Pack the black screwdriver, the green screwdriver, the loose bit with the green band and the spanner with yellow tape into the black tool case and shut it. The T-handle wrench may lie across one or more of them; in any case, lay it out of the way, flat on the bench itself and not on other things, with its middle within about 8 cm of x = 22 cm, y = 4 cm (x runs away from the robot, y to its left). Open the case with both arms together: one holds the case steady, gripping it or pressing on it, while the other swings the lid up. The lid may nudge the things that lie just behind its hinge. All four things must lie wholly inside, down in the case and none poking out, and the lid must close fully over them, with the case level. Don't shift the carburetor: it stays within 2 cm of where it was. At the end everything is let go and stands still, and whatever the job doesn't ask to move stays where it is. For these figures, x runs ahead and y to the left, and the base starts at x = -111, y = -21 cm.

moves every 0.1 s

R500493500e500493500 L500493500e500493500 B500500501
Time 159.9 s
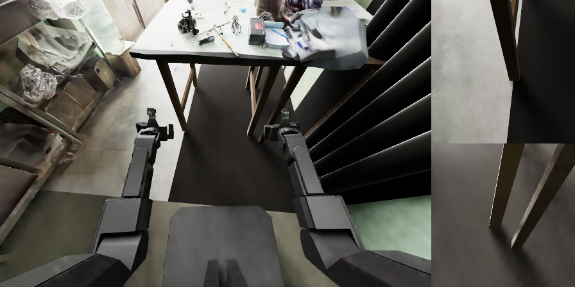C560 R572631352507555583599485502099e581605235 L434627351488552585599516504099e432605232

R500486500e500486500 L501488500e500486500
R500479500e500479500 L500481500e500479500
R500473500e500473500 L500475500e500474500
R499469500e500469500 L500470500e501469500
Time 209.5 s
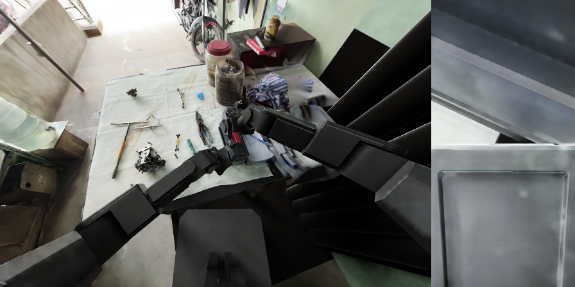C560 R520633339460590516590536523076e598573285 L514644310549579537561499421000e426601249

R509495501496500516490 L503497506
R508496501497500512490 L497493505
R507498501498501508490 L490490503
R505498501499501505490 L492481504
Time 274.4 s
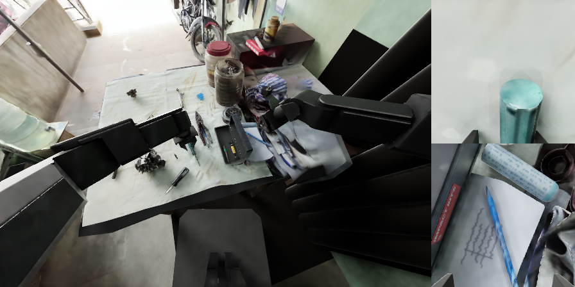C560 R550610335476591535582500558056e625543281 L471645325510598481589500545023e421570288

L501499500500501500471
L500498501500500500485
L500498500500500500485
L500499500500500500485
L501484500
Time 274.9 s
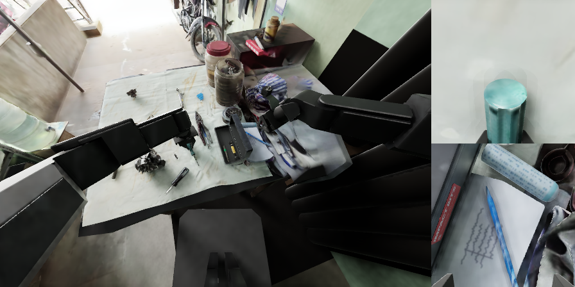C560 R550610335476591535582500558056e625543281 L471645325510598481589500545016e421570288

L501470500
L513459509504504496490
L523455515507507492490
L528471514506506490490
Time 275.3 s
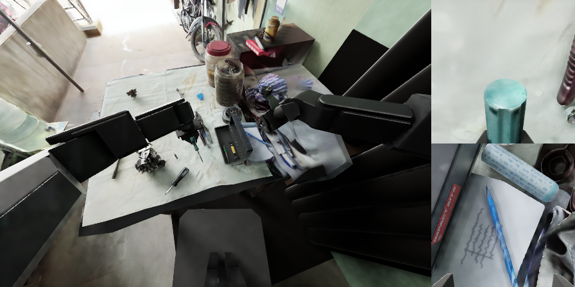C560 R550610335476591534582500558056e625543281 L478634327514598483591494541016e421566291

L532486513506507489490
L532494513505505489490
L538496510503506489490
L536500509502505489490
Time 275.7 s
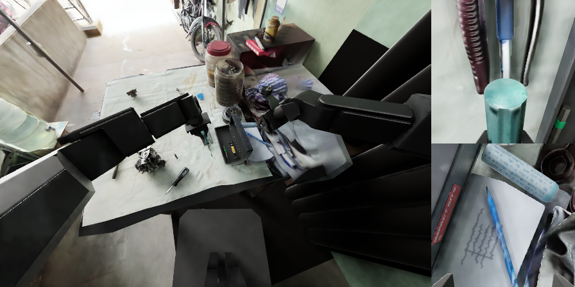C560 R550610335476591534582500558056e625543281 L491630332527596488592477531016e425568292

L532500510502504490490e517512498
L532502510502505489490
L534504510502505488490
L526504508501503490490
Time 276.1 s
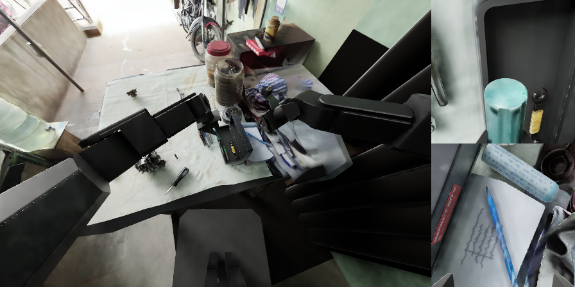C560 R550610335476591534582500558056e625543281 L505631337541591490590462521016e433572292

L519511506500501495490
L514518504
L512519502498500499490
L510516500
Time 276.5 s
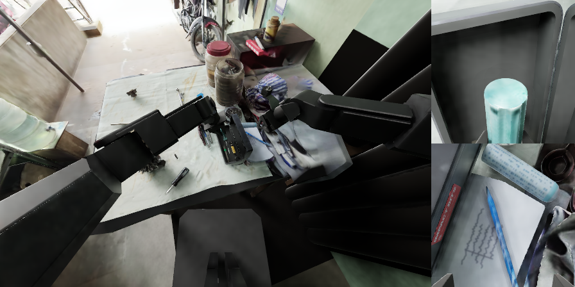C560 R550610335476591534582500558056e625543281 L511635339545589489589458519016e439574293

L505515501
L505513500
L505508498
L504506498
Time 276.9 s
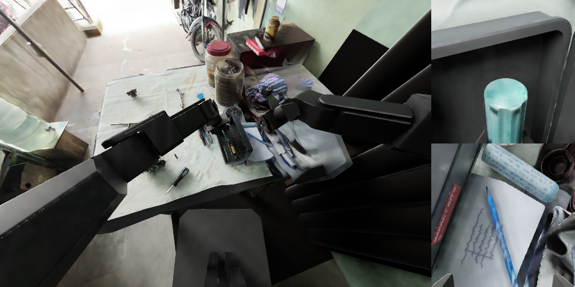C560 R550610335476591534582500558056e625543281 L514639340545589489588458520016e443574293

L504505499
L506506499
L507506499
L506506499
